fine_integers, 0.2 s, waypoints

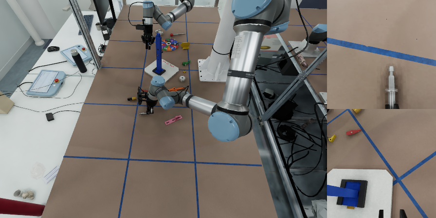R 556 -82 161, 2 43 -90, 81 -54 -24, 27. L 515 465 23, 26 5 -97, 22 -98 0, 9. Camera 383 1114 1006, 2 -57 -82, -100 -4 0
55551,-8176,16148,-24405,-12415,-3069,2650,51544,46472,2253,-30705,-3412,-4082,902

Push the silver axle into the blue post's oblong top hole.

57737,-11687,14164,-24626,-12816,-3420,2635,51330,45974,6372,-30707,-3474,-4026,0
